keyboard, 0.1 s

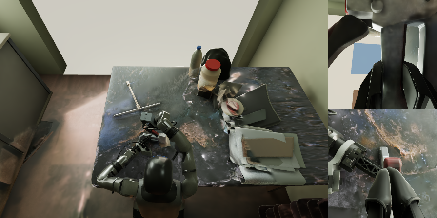R -68 914 493, -55 83 7, 15 1 99, 0. L -57 1030 490, 67 8 74, 1 99 -12, 19. Camera 1080, 2 82 57, 100 -3 0

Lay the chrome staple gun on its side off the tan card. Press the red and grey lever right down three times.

R> a6 f12 L> x4
